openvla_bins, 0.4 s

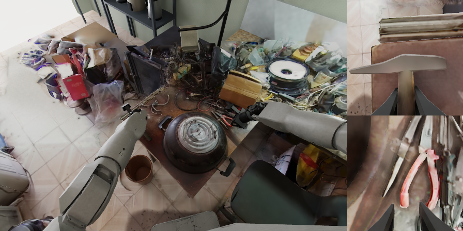R 348 41 999, -29 30 91, 56 -72 42, 29. L -236 39 1022, -32 15 94, 75 -57 34, 18. Base. Head -12 58. Camera 915, -2 -53 -85

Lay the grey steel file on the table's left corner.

126 136 140 128 127 126 83 128 129 134 128 129 129 0 128 128 128 128 128
